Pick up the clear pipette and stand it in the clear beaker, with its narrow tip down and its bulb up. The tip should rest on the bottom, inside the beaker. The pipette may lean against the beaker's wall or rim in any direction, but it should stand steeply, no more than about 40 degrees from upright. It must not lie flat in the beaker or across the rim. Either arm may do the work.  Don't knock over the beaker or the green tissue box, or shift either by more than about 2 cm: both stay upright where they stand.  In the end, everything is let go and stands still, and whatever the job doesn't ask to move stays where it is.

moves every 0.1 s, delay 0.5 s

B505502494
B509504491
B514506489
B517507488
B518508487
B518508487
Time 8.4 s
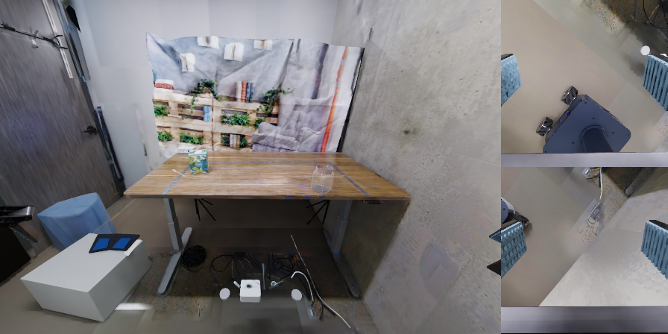C522 R625576313500596528576482562084 L378577314497596527576484563086 E500523

B518508487
B518508487
B518508487
B518508487
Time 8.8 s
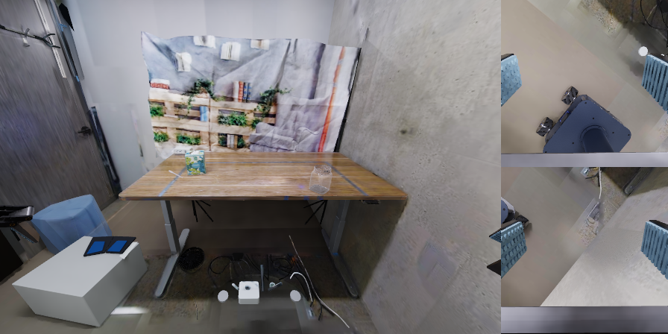C522 R625576313500596528576482562084 L378577314497596527576484563085 E500523

B518508487
B518508486
B517508486
B517508487
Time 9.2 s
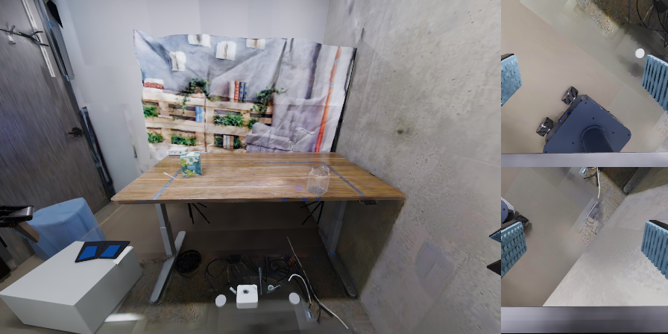C522 R625576313500596528576482562084 L378577314497596527576484563085 E500523

B517508487
B518508487
B518508487
B518508487
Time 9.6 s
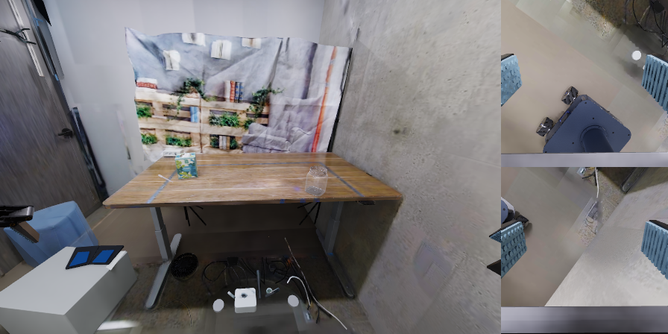C522 R625576313500596528576482562084 L378577314497596527576484563085 E500523

B518508487
B518508486
B518508486
B517508486
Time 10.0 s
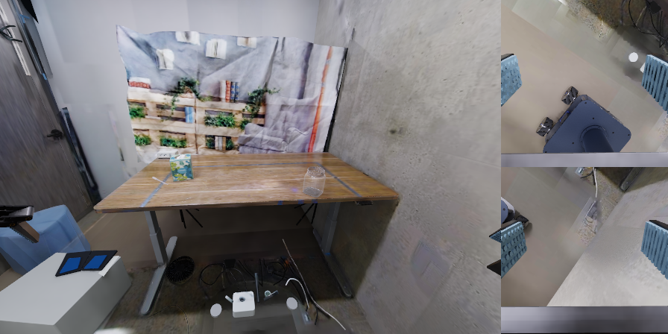C522 R625576313500596528576482562084 L378577314497596527576484563085 E500523

B517508487
B517508487
B518508487
B518508487
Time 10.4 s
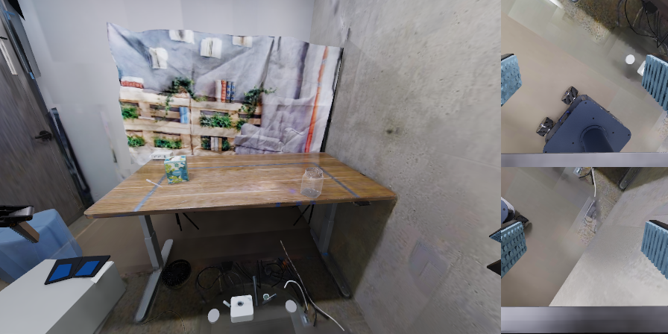C522 R625576313500596528576482562084 L378577314497596527576484563085 E500523

B518508487
B518508487
B517508487
B517508486
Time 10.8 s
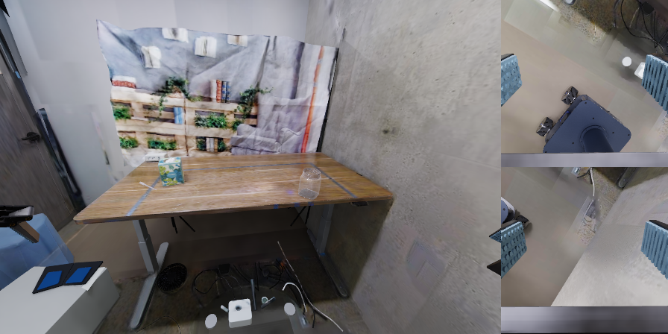C522 R625576313500596528576482562084 L378577314497596527576484563085 E500523

B517508486
B518508486
B518508487
B518508487
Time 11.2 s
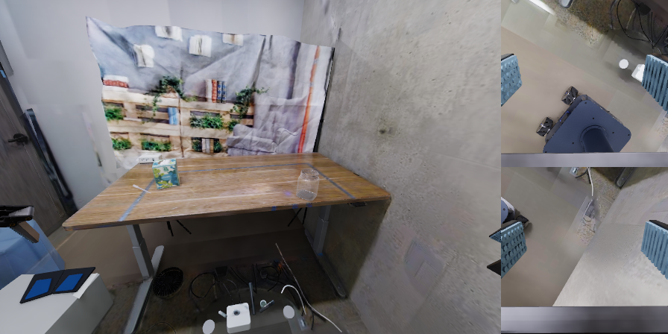C522 R625576313500596528576482562084 L378577314497596527576484563085 E500523

B518508487
B517508487
B517508487
B517508487
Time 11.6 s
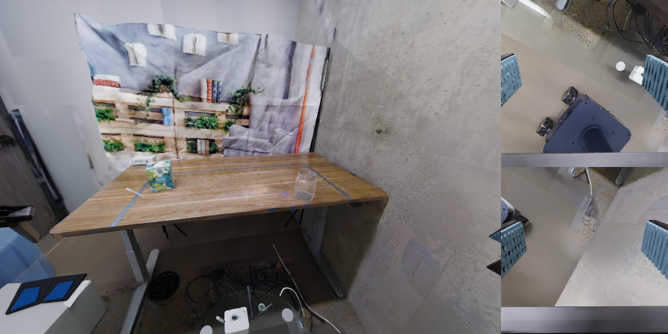C522 R625576313500596528576482562084 L378577314497596527576484563085 E500523

B518509487
B518509487
B518509486
B518508486
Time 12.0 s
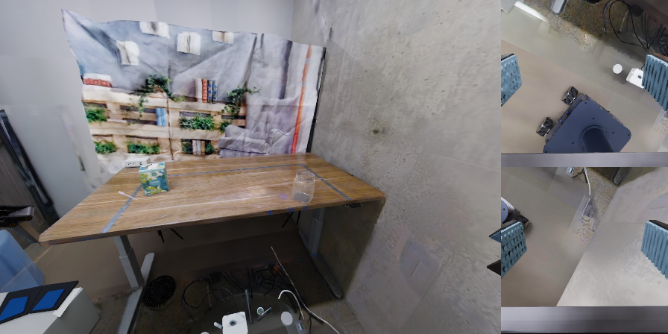C522 R625576313500596528576482562084 L378577314497596527576484563085 E500523

B517508486
B517508487
B517508487
B518508487
